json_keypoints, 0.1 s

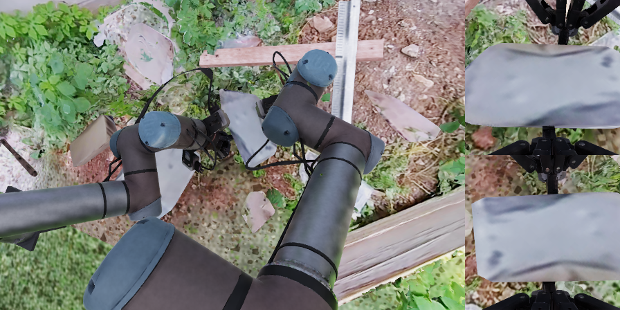R 535 -292 85, -30 22 -93, 79 60 -12, 0. L 455 -179 93, 15 -29 -95, -71 -70 10, 0. Camera 405 -364 955, 1 18 -98, 33 -93 -17
{"right": {"points": [570.8, -318.1, 196.1, 526.8, -297.7, 85.8, 542.9, -285.7, 83.5]}, "left": {"points": [437.9, -143.9, 207.0, 448.3, -185.6, 94.5, 462.6, -171.7, 92.4]}}

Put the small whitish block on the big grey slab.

{"right": {"points": [520.6, -238.7, 225.0, 475.2, -216.9, 115.6, 490.2, -203.6, 113.9]}, "left": {"points": [376.8, -79.6, 246.6, 392.3, -117.7, 133.5, 405.5, -102.6, 132.0]}}
